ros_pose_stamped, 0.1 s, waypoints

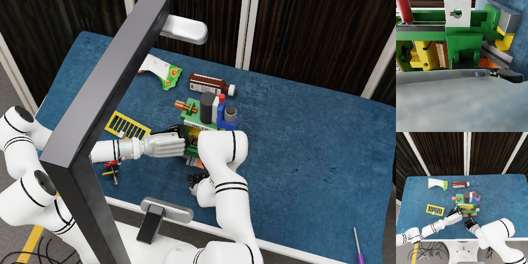R 395 -37 65, 97 24 -1, 0 -1 -100, 32, tips -14 76 140, -26 124 139, -27 81 80, -45 84 77, -63 89 72. L 416 56 165, 86 -2 -51, -3 -100 0, 14, tips 11 84 137, 24 117 136, 30 85 81, 49 88 78, 67 93 74. Camera -295 -242 1502, 47 16 -87, 31 -95 0
right_pose: {position: {x: 0.3952, y: -0.0366, z: 0.0648}, orientation: {x: -0.559, y: 0.436, z: -0.436, w: 0.554}}
right_gripper: {position: 0.0316}
right_thumb: {thumb_x: -0.0141, thumb_y: 0.0761, thumb_z: 0.1397}
right_index: {index_x: -0.0260, index_y: 0.1241, index_z: 0.1393}
right_middle: {middle_x: -0.0272, middle_y: 0.0806, middle_z: 0.0803}
right_ring: {ring_x: -0.0452, ring_y: 0.0841, ring_z: 0.0769}
right_little: {little_x: -0.0632, little_y: 0.0886, little_z: 0.0718}
left_pose: {position: {x: 0.4160, y: 0.0562, z: 0.1646}, orientation: {x: 0.868, y: -0.011, z: 0.496, w: 0.008}}
left_gripper: {position: 0.0144}
left_thumb: {thumb_x: 0.0108, thumb_y: 0.0837, thumb_z: 0.1371}
left_index: {index_x: 0.0242, index_y: 0.1167, index_z: 0.1355}
left_middle: {middle_x: 0.0304, middle_y: 0.0853, middle_z: 0.0811}
left_ring: {ring_x: 0.0488, ring_y: 0.0884, ring_z: 0.0785}
left_little: {little_x: 0.0665, little_y: 0.0932, little_z: 0.0740}

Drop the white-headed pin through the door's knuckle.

right_pose: {position: {x: 0.3957, y: -0.0374, z: 0.0642}, orientation: {x: -0.557, y: 0.438, z: -0.439, w: 0.553}}
right_gripper: {position: 0.0100}
right_thumb: {thumb_x: -0.0141, thumb_y: 0.0753, thumb_z: 0.1400}
right_index: {index_x: -0.0259, index_y: 0.1232, index_z: 0.1390}
right_little: {little_x: -0.0632, little_y: 0.0886, little_z: 0.0717}
left_pose: {position: {x: 0.4152, y: 0.0566, z: 0.1584}, orientation: {x: 0.869, y: -0.011, z: 0.495, w: 0.006}}
left_gripper: {position: 0.0000}
left_index: {index_x: 0.0242, index_y: 0.1164, index_z: 0.1353}
left_ring: {ring_x: 0.0488, ring_y: 0.0884, ring_z: 0.0784}
